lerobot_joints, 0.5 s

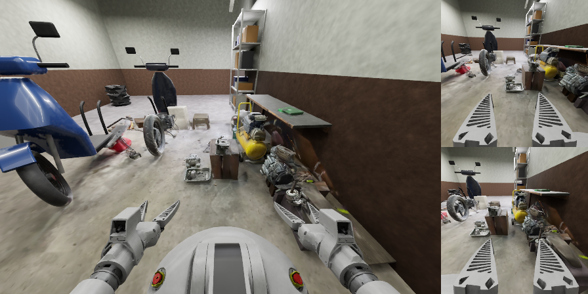R joints -128 4 9 -162 5 -18 7, 326 -262 198, 91 0 -40, 0 -100 0, 119. L joints 126 -18 -6 -162 5 17 -19, 330 258 205, 92 0 -38, 1 -100 2, 119. Base. Camera 37 26 662, 84 0 -54, 0 -100 0
{"right_j1.pos": -128.2, "right_j2.pos": 4.1, "right_j3.pos": 8.6, "right_j4.pos": -162.3, "right_j5.pos": 5.2, "right_j6.pos": -17.8, "right_j7.pos": 6.6, "right_grip.pos": 99, "left_j1.pos": 126.1, "left_j2.pos": -18.0, "left_j3.pos": -5.9, "left_j4.pos": -162.2, "left_j5.pos": 4.5, "left_j6.pos": 17.0, "left_j7.pos": -19.4, "left_grip.pos": 99, "forward.pos": 0.0, "left.pos": 0.0, "turn_left.pos": 0.0}

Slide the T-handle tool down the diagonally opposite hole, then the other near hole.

{"right_j1.pos": -128.2, "right_j2.pos": 4.1, "right_j3.pos": 8.6, "right_j4.pos": -162.3, "right_j5.pos": 5.2, "right_j6.pos": -17.8, "right_j7.pos": 6.6, "right_grip.pos": 99, "left_j1.pos": 126.1, "left_j2.pos": -18.0, "left_j3.pos": -5.9, "left_j4.pos": -162.2, "left_j5.pos": 4.5, "left_j6.pos": 17.0, "left_j7.pos": -19.4, "left_grip.pos": 99, "forward.pos": 23.6, "left.pos": -6.9, "turn_left.pos": 0.3}
